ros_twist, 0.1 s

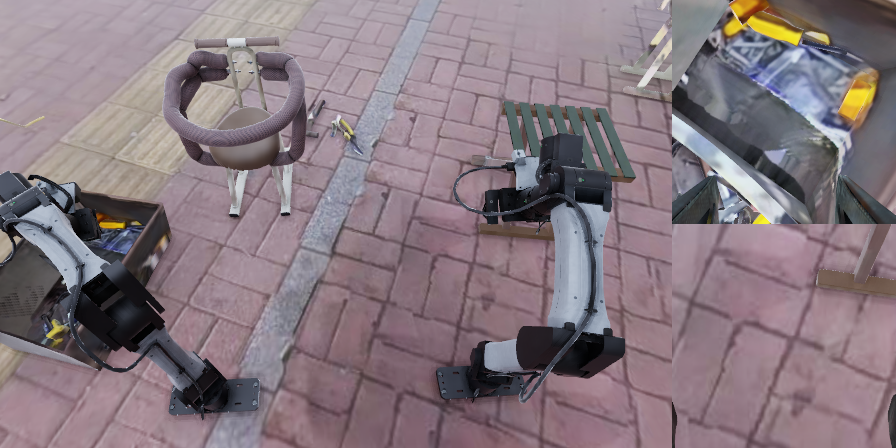R 277 -354 319, 48 -1 -87, -1 -100 1, 98. L 318 590 246, 45 18 -87, 28 -96 -5, 57. Camera -200 42 978, 57 -3 -82, -5 -100 0

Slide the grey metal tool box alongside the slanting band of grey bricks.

right_twist: {linear: {x: 0.000, y: 0.000, z: 0.000}, angular: {x: 0.00, y: 0.00, z: 0.00}}
right_gripper: {position: 0.098}
left_twist: {linear: {x: 0.184, y: -0.165, z: -0.021}, angular: {x: 0.13, y: -0.07, z: -0.97}}
left_gripper: {position: 0.058}
